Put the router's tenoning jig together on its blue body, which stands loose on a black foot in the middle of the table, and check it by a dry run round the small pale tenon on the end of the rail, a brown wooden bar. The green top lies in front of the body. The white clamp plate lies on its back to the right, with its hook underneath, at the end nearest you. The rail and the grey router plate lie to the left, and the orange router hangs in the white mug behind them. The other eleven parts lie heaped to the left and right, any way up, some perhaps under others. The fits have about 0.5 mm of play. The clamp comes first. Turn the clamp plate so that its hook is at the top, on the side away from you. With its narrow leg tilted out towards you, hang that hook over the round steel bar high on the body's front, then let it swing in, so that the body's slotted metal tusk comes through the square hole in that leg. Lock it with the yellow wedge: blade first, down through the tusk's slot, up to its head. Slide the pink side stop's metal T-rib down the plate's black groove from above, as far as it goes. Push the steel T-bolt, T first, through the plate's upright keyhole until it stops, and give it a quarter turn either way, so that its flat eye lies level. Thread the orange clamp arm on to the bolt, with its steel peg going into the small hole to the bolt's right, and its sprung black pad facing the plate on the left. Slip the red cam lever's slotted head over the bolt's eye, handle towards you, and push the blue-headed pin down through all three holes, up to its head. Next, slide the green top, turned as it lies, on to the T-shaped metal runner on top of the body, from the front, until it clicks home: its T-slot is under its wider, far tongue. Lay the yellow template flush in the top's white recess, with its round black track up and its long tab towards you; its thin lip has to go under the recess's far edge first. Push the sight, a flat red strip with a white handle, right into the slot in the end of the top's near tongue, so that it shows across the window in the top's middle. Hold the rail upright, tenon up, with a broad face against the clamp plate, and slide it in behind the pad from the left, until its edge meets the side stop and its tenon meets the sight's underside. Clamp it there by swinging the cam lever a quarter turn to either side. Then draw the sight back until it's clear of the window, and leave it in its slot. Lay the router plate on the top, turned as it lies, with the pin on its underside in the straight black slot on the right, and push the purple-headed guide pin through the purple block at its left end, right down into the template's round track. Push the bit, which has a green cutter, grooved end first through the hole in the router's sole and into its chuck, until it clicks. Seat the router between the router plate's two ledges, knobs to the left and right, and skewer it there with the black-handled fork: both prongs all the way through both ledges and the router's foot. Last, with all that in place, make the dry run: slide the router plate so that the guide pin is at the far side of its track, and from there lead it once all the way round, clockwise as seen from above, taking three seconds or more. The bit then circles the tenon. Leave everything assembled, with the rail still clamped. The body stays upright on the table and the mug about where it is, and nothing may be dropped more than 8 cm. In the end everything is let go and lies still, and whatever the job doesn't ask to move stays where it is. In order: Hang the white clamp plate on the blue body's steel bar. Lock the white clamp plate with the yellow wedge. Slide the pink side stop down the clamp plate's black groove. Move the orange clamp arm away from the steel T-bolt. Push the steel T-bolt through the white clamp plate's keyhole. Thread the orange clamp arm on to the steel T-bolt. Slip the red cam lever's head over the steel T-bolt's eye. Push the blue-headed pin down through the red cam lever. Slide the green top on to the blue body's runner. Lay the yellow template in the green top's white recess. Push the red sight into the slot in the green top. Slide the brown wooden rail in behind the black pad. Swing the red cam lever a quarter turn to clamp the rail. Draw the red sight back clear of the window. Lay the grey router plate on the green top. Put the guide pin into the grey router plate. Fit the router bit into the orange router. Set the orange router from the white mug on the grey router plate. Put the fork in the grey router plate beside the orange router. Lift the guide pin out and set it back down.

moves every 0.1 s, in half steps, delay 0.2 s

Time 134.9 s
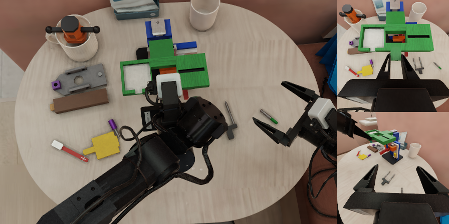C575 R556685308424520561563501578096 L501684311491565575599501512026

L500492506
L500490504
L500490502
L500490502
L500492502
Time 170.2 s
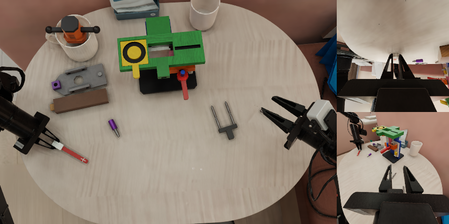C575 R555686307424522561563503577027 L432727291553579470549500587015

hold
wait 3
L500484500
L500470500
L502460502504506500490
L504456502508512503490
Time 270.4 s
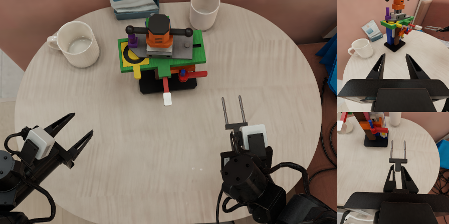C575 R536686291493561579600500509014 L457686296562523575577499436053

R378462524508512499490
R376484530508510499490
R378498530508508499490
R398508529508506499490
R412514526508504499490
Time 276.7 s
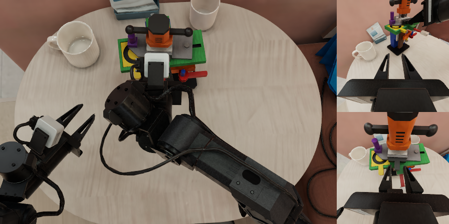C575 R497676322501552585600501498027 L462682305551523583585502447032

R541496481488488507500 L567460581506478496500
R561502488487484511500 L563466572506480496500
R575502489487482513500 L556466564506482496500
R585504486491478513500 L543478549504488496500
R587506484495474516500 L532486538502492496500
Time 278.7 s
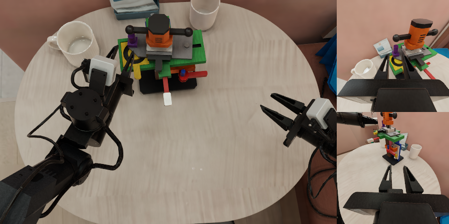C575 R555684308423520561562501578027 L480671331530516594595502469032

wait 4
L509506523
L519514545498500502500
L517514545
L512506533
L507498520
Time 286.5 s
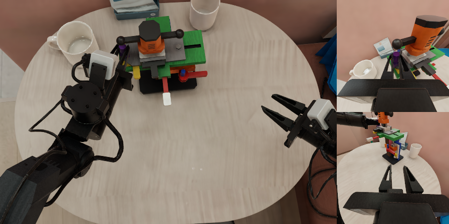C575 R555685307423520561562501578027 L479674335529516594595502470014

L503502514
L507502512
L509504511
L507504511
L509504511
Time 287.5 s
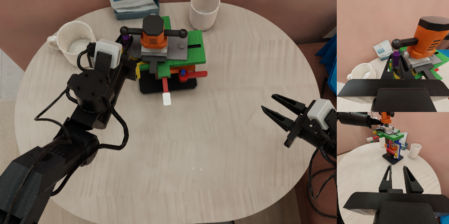C575 R555685307423520561562501578027 L481674340529516594596502471014

L518502501
L518502501
L520504499
L520502499
L516502499
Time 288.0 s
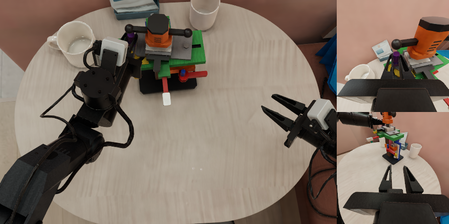C575 R555685307423520561562501578027 L484674341528516595596502471014

L510504499
L508504499
L508504499
L508504499
L508504499
L508502499
L506502498
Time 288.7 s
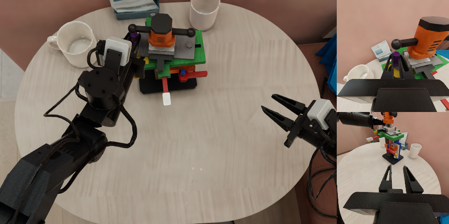C575 R555685307423520561562501578027 L485674341528516595596502471014

hold
hold
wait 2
L500500498498500500515
L500502500498500500515
L500500500498500500511
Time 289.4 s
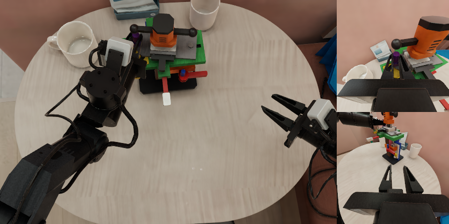C575 R555685307423520561562501578027 L486674341529517594595502470016

L492496501
L492496501
L494498502
L496498502
L493496489
L489492477502500500500
L483486461
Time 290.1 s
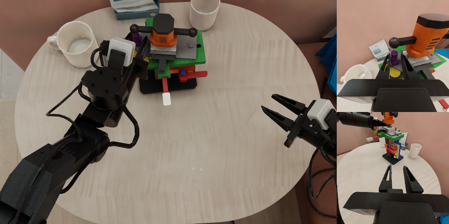C575 R555685307423520561562501578027 L486675340530518594595502469028

L479484453502504500500
L464482436498512502500
L451480423496518504500
L433488415498520504500
L430502409498522502500
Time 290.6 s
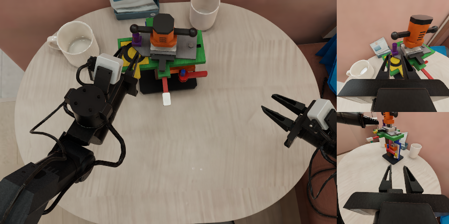C575 R555685307423520561562501578027 L480671327537519591592502462028

L430524411496520502500
L434534413496520502500
L439544422498518500500
L444548430498516498500
L457548447498512500500
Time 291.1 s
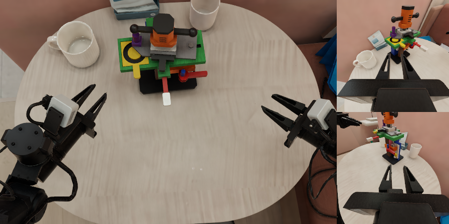C575 R555685307423520561562501578027 L465676306555520581582501443028

L466540462498506500500
L480530475498504500500
L487526481498504500500
L495512490
L496506498
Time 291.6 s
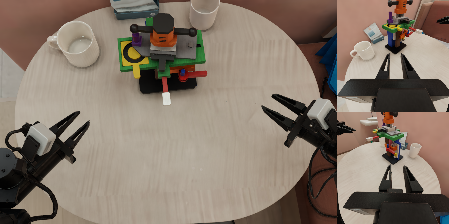C575 R555685307423520561562501578027 L458684297562520576578500437028

L500502500
hold
hold
L499506510498494502500
L497512520494488500500
L496524530490480499500
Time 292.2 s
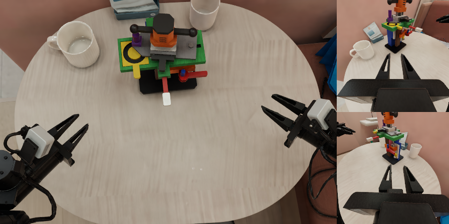C575 R555685307423520561562501578027 L457685297560521577579500438028

L496532538488476499500
L495546552484468501500
L492556566480458503500
L493566574480452503500
L493568580484450503500
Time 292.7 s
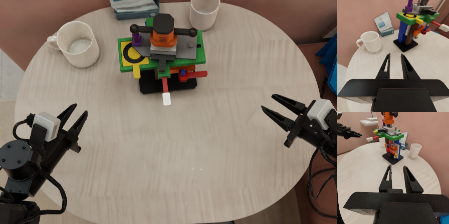C575 R555685307423520561562501578027 L453695309536532588593494464028

L493572582488450505500
L493572582489448507500
L497564574493454510500
L500556566495462510500
L499540552500474506500
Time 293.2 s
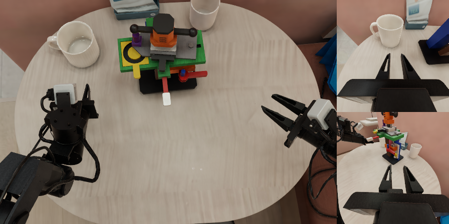C575 R555685307423520561562501578027 L449712328490542590599498511028

L499528542500484504500
L498518530500492502500
L499510522
L497508514
L495506510
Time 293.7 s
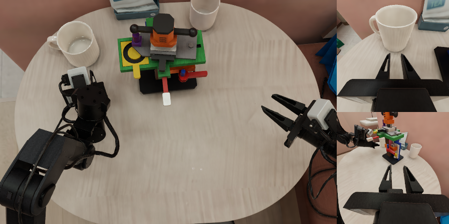C575 R555685307423520561562501578027 L448718337477542588597502525028

L498504506
hold
hold
hold
L498500506500500498500
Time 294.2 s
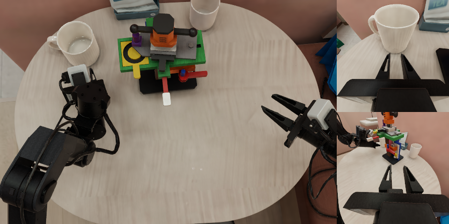C575 R555685307423520561562501578027 L448719338477542588597501525028

L497502512
L495500514
L497500514
L497500514
L497500512
L495502512
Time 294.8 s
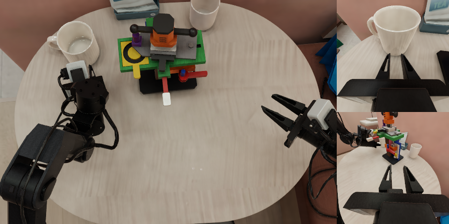C575 R555685307423520561562501578027 L447719341477542588597500525028

L495500514
L495500514
L497498516
L497500516
L495498516
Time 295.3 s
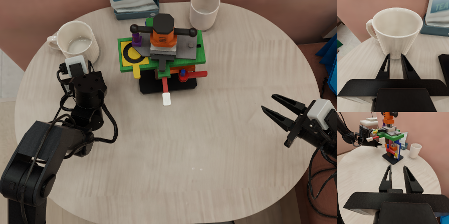C575 R555685307423520561562501578027 L446719344477543588597501525028

L495498512
L495498510
L497498508
L498498506
L498500504
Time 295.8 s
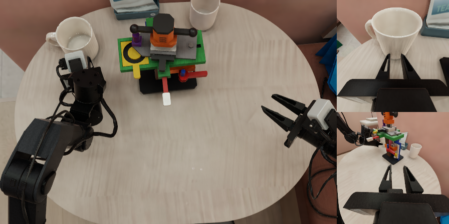C575 R555685307423520561562501578027 L446719347477542588597500525028

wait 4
L500496494
L503494486502498498500
L508480468
L513466455
L519454449
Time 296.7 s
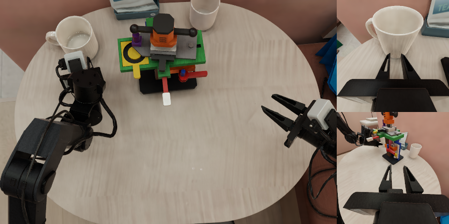C575 R555685307423520561562501578027 L445719345476543587597501526028

L517456447
L515458447
L515460449
L513468459
L510478469
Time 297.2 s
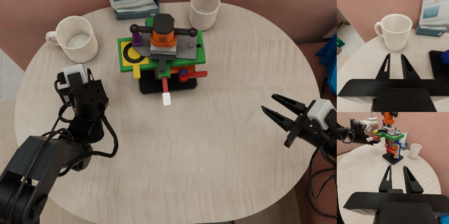C575 R555685307423520561562501578027 L449709333476542588597500526028

L506486476
L505488482
L505494488
L502498494
L502498496
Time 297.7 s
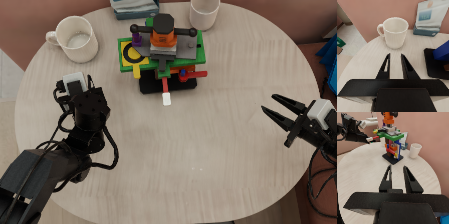C575 R555685307423520561562501578027 L450706329477542588597500526028

L502498496
L502498496
L502498496
hold
hold
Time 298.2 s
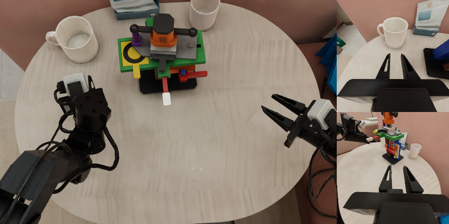C575 R555685307423520561562501578027 L450706328477542588597500526028

hold
hold
hold
hold
hold
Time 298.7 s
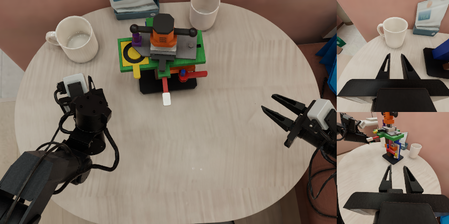C575 R555685307423520561562501578027 L450706328477542588597500526028

hold
hold
hold
hold
hold
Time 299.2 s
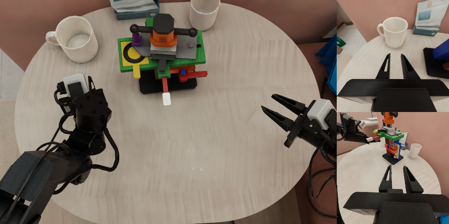C575 R555685307423520561562501578027 L450706328477542588597500526028

hold
hold
hold
hold
hold
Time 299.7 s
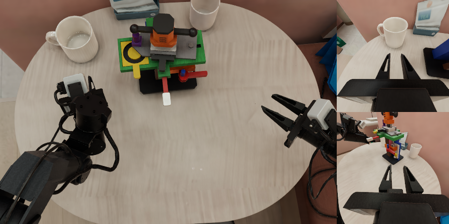C575 R555685307423520561562501578027 L450706328477542588597500526028

done
